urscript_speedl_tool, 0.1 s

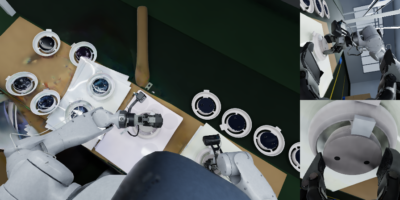R 285 1013 19, -4 100 1, 99 4 13, 89. L 50 869 189, 100 -9 -4, -9 -99 -15, 96. Camera 1064, 0 95 31, 100 0 0

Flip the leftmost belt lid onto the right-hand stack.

speedl(in_tool([0.002, -0.001, 0.018, -0.12, -0.04, 0.01]), a=5) # right
rq_move(149) # right
speedl(in_tool([0.000, 0.000, 0.000, 0.00, 0.00, 0.00]), a=5) # left
rq_move(50) # left
